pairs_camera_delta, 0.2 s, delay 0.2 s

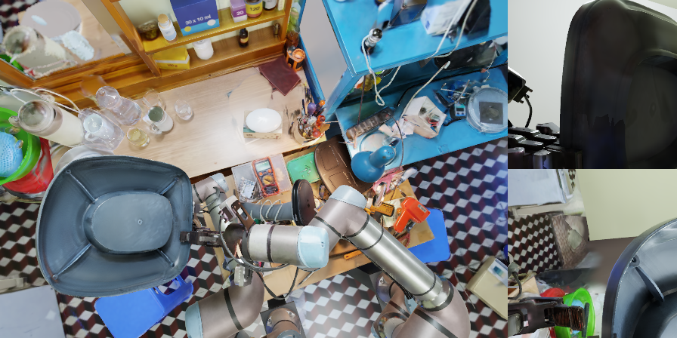R -159 158 643, -93 2 37, -37 -23 -90, 7. L -191 167 695, 13 -15 -98, -99 -3 -12, 88. Camera 1229, 0 -15 -99

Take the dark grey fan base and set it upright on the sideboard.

R: rotation rx=+0.0 ry=+0.0 rz=+0.1 grip=-7 | L: position x=+13 y=-49 z=-39 rotation rx=-0.5 ry=+0.8 rz=-0.5
